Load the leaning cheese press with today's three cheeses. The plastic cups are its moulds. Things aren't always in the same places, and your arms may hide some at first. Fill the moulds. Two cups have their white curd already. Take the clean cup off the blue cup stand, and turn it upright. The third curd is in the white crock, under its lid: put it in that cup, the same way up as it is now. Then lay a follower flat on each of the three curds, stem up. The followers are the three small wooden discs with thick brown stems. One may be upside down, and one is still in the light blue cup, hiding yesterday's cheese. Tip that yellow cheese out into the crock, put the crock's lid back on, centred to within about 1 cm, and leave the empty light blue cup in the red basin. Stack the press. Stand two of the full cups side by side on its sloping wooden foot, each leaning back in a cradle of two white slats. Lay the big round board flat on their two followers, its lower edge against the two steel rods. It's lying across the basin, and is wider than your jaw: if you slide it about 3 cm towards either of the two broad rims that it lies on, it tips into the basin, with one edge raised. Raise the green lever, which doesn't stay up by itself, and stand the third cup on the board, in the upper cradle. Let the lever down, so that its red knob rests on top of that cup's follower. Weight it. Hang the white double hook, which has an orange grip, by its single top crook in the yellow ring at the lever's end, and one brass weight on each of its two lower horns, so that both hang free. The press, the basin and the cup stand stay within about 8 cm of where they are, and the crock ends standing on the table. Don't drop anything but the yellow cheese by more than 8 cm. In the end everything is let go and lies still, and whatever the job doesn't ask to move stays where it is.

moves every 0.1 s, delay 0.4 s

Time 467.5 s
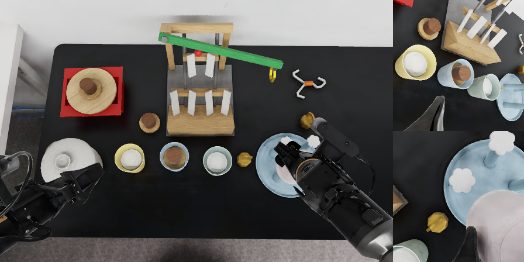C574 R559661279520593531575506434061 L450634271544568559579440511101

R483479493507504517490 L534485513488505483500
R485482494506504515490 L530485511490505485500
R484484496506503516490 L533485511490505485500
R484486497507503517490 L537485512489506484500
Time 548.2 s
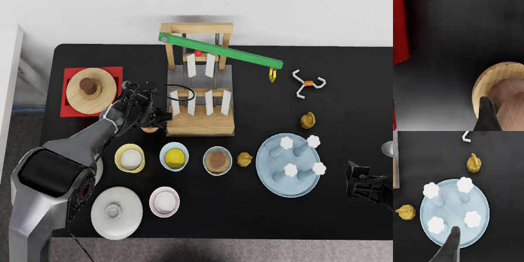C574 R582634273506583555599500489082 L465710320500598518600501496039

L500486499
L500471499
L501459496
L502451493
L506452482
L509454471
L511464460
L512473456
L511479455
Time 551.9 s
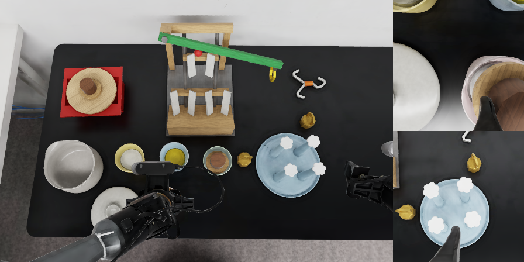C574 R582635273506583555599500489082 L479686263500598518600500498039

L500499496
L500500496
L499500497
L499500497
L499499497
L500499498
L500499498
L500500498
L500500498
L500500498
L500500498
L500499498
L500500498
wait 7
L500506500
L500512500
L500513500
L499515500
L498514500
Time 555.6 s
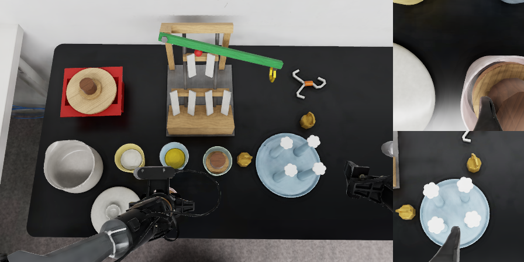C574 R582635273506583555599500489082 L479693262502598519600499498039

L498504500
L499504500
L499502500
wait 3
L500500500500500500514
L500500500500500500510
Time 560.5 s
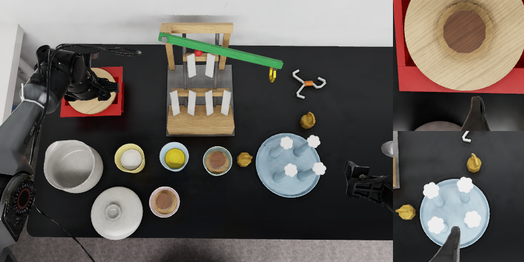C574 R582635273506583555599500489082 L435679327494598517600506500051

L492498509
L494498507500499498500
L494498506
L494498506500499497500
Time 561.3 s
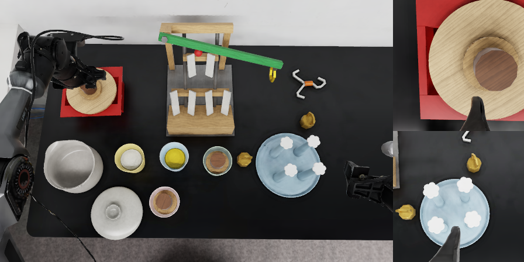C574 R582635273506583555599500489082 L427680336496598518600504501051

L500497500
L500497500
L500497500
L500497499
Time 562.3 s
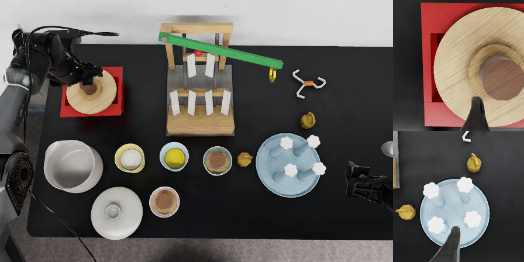C574 R582635273506583555599500489082 L426680338498598518600502501051

L500498500
L500498499
L500498499
hold
L500498500
L500498500
hold
L500498500
L500498500
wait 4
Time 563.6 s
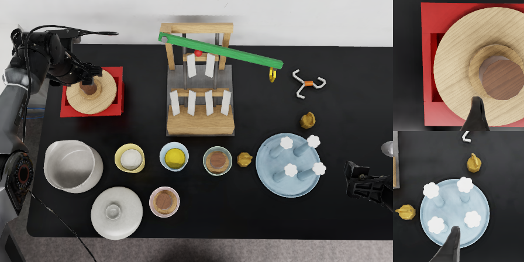C574 R582635273506583555599500489082 L426680338498598518600502501051

L500508502
L500517505
L500516505
L500518506
L500517507
L500514507
L499514507
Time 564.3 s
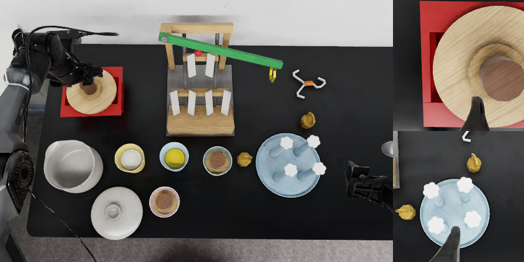C574 R582635273506583555599500489082 L426681338498599517600501501051

L499512506
L500511506503500500500
L500508505
L500509505
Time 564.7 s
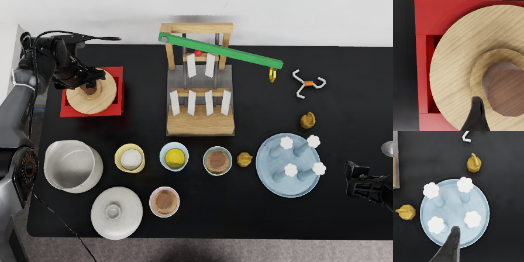C574 R582635273506583555599500489082 L426687338498599516600501501051

L500511503
L500513502
L500510502
L500506502
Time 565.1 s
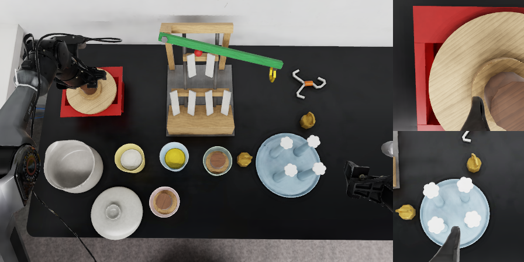C574 R582635273506583555599500489082 L425689340498598518600501501051

L500504501
L500503501
L500503501
L500503501
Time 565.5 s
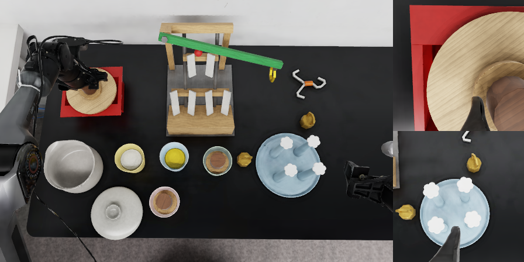C574 R582635273506583555599500489082 L425692340498598518600501501051

L500503501
L500503500
L500503500
L500503500
L500503500
L500503500
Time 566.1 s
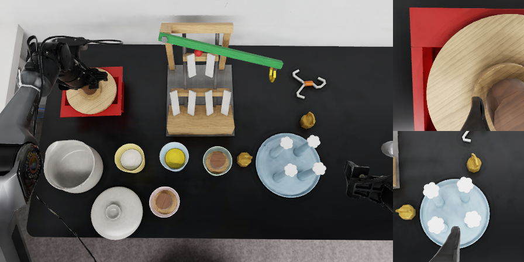C574 R582635273506583555599500489082 L425692341499598519600501501051

L500503500
L500503500
L500502499
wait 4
L500500500500500500475
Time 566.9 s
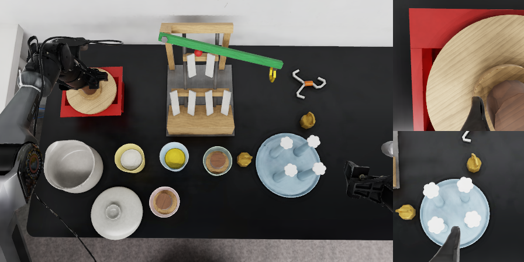C574 R582635273506583555599500489082 L425693341499598519600501501051

L500500500500500500475
L500500500500500500486
L500500500500500500489
L500499500500500500489
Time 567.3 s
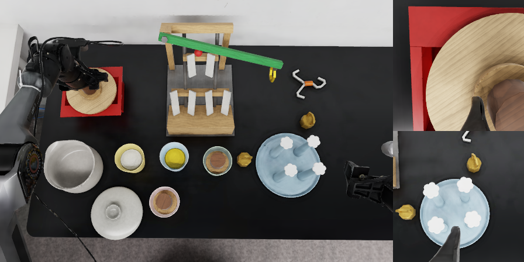C574 R582635273506583555599500489082 L425693340499598518600501501045

L500499500500500500489
L500500500
hold
L500484500
L500469500
L504459495
L507452492
L515464482500500501490
L522478473498500502490
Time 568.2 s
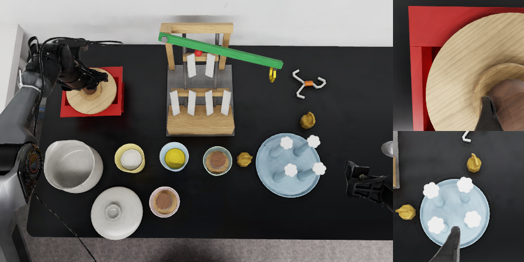C574 R582635273506583555599500489082 L425692340499598518600501501038

L524490471497500502490
L525496470
L524498469
L525498468501500502490
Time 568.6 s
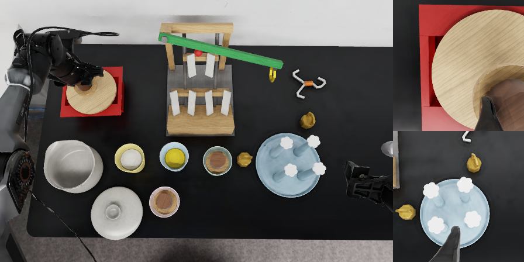C574 R582635273506583555599500489082 L427681337499598518600501502038

L520497477
L520497477
L520497473
L523497468
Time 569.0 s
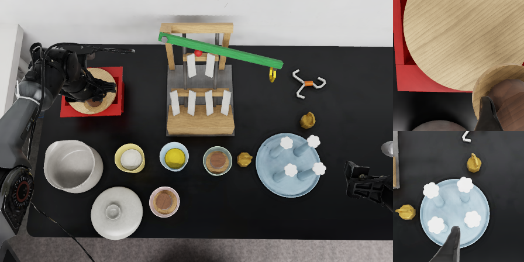C574 R582635273506583555599500489082 L435681325497599513600502502038

L519496476
L519497476503502500490
L520498473504502499490
L521499469504502499490
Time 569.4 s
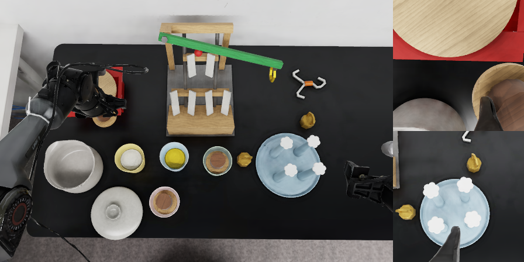C574 R582635273506583555599500489082 L440682317496599513600504502038

L518498475503502499490
L515499480503502499490
L513500483503502499490
L512500484503502499490
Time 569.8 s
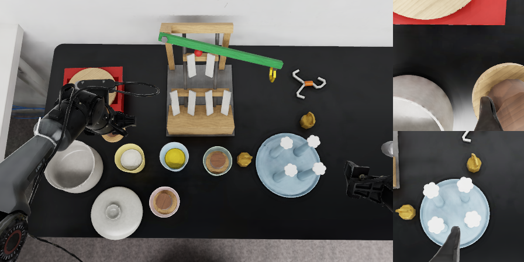C574 R582635273506583555599500489082 L446683307497599514600503501038

L511500486503501499490
L509499489503501500490
L507498492
L506498494
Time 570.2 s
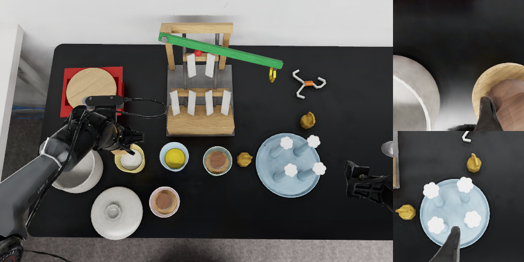C574 R582635273506583555599500489082 L451684299498599515600502499038

L506498494502502499490
L506498494
L507498494
L506497496
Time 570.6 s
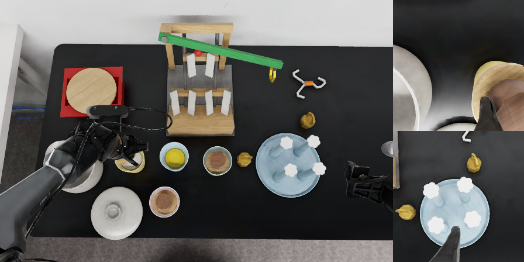C574 R582635273506583555599500489082 L453685294499599516600502499038

L505497498
L504496500
L503496500
L503496500
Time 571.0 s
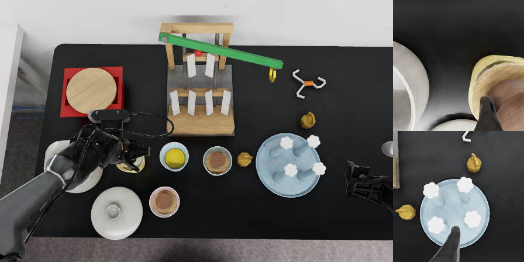C574 R582635273506583555599500489082 L454686292499599517600501497038

L503496501
L503496501
L503496501
L503496501
L503496501
L502496501
L501497501
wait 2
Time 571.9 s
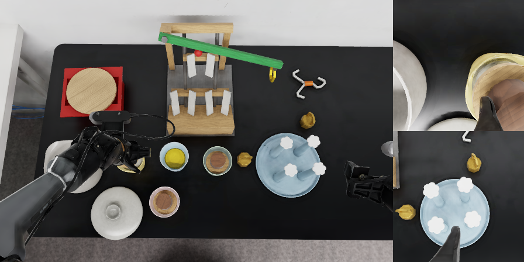C574 R582635273506583555599500489082 L455686291499599517600501497038

hold
L500507500
L500513500
L501514499
L500516498
L499516497
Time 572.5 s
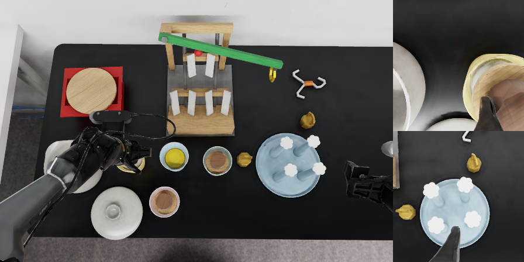C574 R582635273506583555599500489082 L455685291500598518600501497038

L499516497
L499514497
L499513497
L499513498
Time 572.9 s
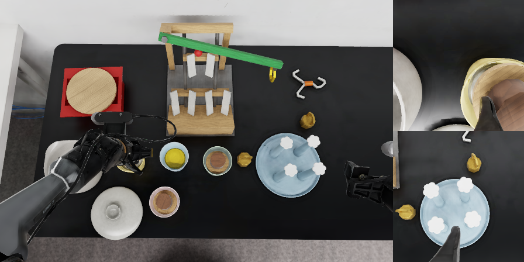C574 R582635273506583555599500489082 L456687292500598520600500497038

L499514498
L499512498
L499509498
L499506498
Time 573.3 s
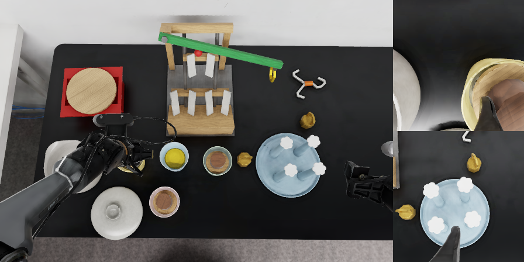C574 R582635273506583555599500489082 L456690292500598520600500497038

L499506498
L499506497
L499506498
L499505498
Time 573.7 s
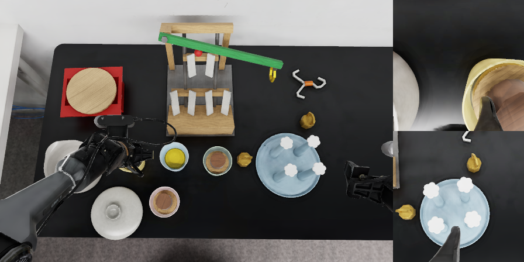C574 R582635273506583555599500489082 L456692292500598519600500497038

L499505498
L499506498
L499505498
L499505498
L499505498
L499505498
L499505498
L499505498
L499503498
L499502499
L499502499
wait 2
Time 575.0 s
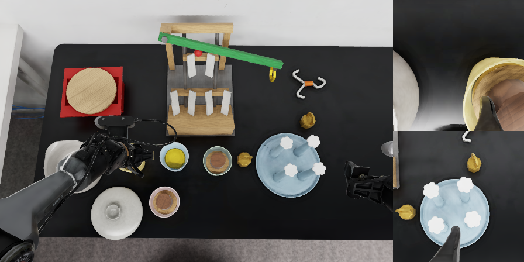C574 R582635273506583555599500489082 L456693291500598519600501497038

hold
hold
L500501499499500500514
L500500499499500500510
L500500499499500500506
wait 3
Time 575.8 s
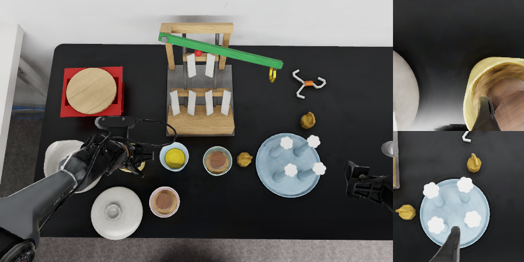C574 R582635273506583555599500489082 L456694291500598518600501497044

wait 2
L499485497
L498470494
L495465493504499496505
L494467493507499493505
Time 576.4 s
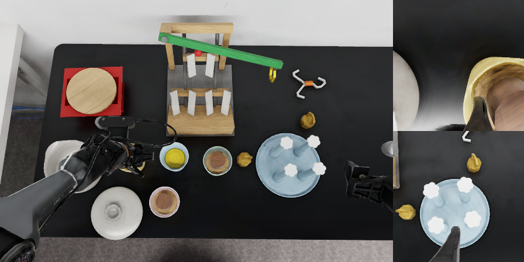C574 R582635273506583555599500489082 L456694291500598518600501497048

L493481491513499488513
L490493490516498486511
L493501491521496486515
L495502493524495488510
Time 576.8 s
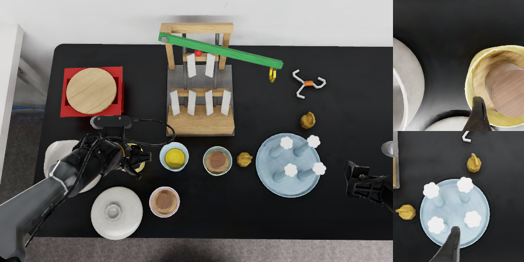C574 R582635273506583555599500489082 L455687289501598519600499497050

L503500497522495489514
L501498500518494495510
L500498501519492499506
L498501501521488505510
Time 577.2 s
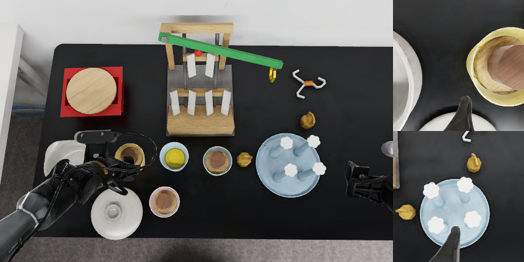C574 R582635273506583555599501489082 L452686284512595530599488497066

L495503501522485509510
L498506503519484512510
L502506503517485513505
L502504502512489510500
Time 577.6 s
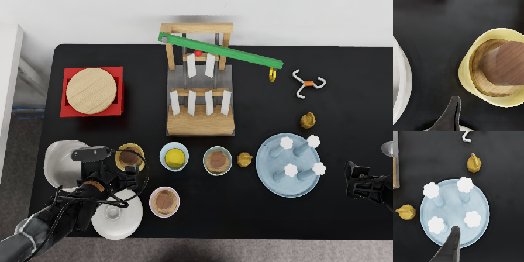C574 R582635273506583555599501489082 L453688282517584551598480500082

L503501504509491508500
L505501503507494506500
L507502502506495505500
L506502502506495505500
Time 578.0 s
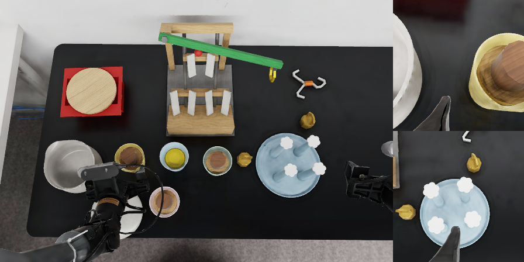C574 R582635273506583555599501489082 L454691281498574567599491512093

L506502502506495505500
L505502502506495505500
L504501502505496504500
L502499502504497502500
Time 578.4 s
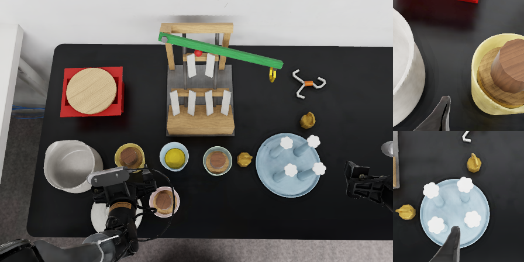C574 R582635273506583555599501489082 L456692282489569571598497518093

L501498502503498501500
L501497502
L501497502
L501496503
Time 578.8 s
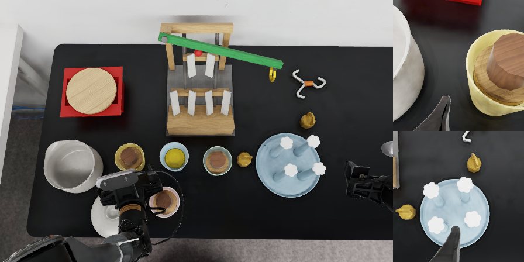C574 R582635273506583555599501489082 L457694282482566573597501522093

L500496503
L500497503
L500497502
L500497502
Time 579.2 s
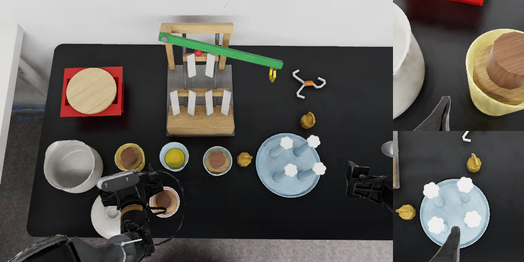C574 R582635273506583555599501489082 L457694281481565573597501524093

L500496503
L500496503
L500497502
L500497502
L500497503
L500497503
L500497502
L500496502
L500496503
L500496503
L500496502
L500496502
L500496503
L500497503
L500497502
L500496502
L500496503
L500496503
L500496502
L500497502
L500496503
L500496503
L500496502
L500496502
L500497503
L500496503
L500496502
L500496502
L500497503
L500496503
L500496502
L500497502
L500496503
L501496503
L500496502
L500496503
L500497503
L500496502
L500496502
L500496503
L500496503
L500496502
L500497502
L500497503
L500496503
L500496502
L500496502
L500496502
L500496503
L500497503
L500497502
L501497502
L501498502
L501498502
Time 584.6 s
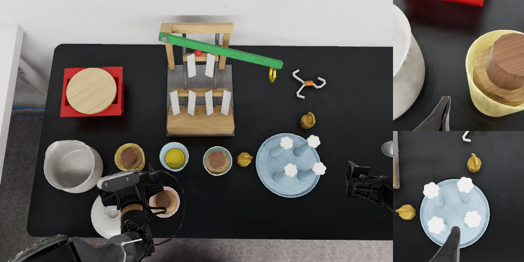C574 R582635273506583555599501489082 L457694282481565574597502524093

L501498502
L501498502
L500498501
L500498501
L500498501
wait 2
L499505509
L497511516
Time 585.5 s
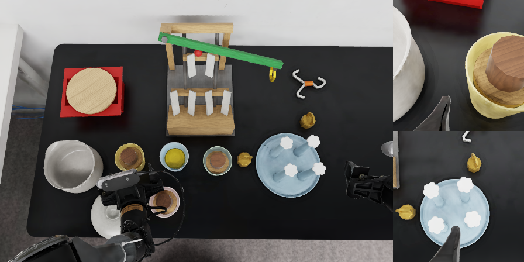C574 R582635273506583555599501489082 L457694282481564574597502524093

L498509514
L498509515
L498509515
L498508514
L498507513
L498506512
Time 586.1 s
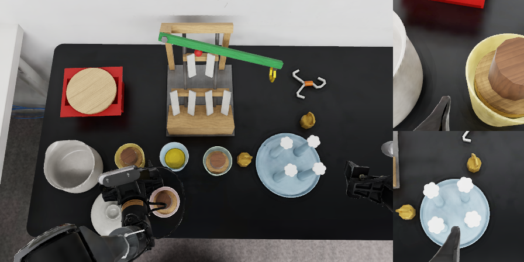C574 R582635273506583555599501489082 L457697285480564574597503524093

L498505511
L499504509
L499504508
L498504509
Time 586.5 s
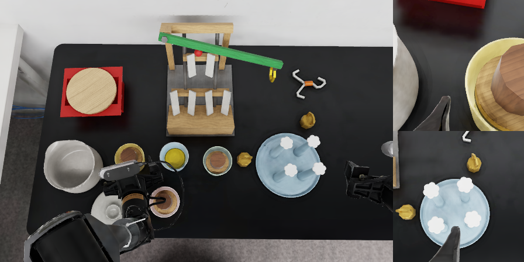C574 R582635273506583555599501489082 L456700288480564574597503524093

L498504510
L499503508
L499501505
L499500503
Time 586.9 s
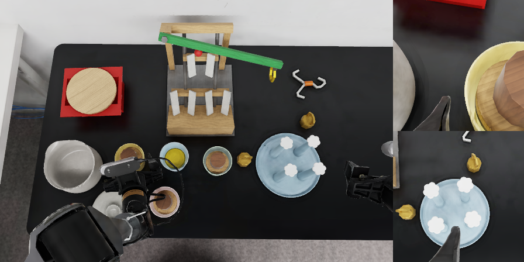C574 R582635273506583555599501489082 L456701290480564574597503523093

L499499503
L499499503
L499499502
L499499502
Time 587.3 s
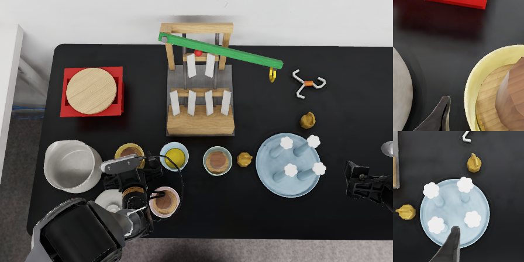C574 R582635273506583555599501489082 L456702292481564574597503523093

L499499502
L499499503
L499499502
L499500502
L500500502
hold
hold
L499499502
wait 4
L500500501501500500467
L500500500501500500467
L500500500501500500480
L500500500500500500489
L501500500500501500489
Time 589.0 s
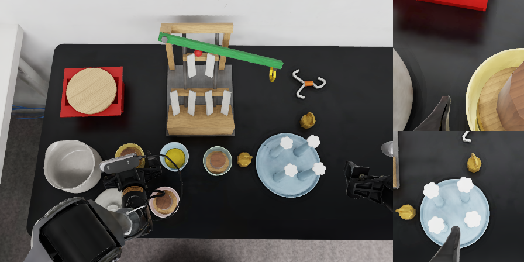C574 R582635273506583555599501489082 L455702292481564574597502524087

L501500499500501500489
hold
hold
L499483500
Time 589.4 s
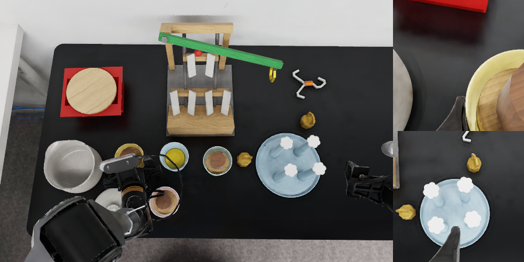C574 R582635273506583555599501489082 L455702293481564575597502524072

L498465501499501500490
L498452505498505498490
L496447510497507496490
L501458517495512492490
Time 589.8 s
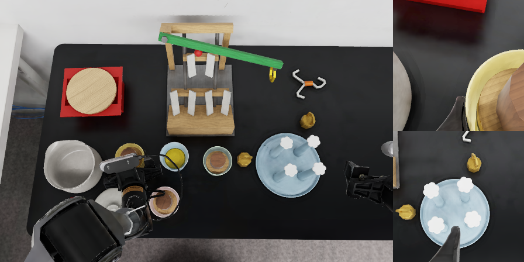C574 R582635273506583555599501489082 L456702293481564575597501523072

L508467522494516490490
L518478528493518488490
L528481533494520487490
L525485526497515490490
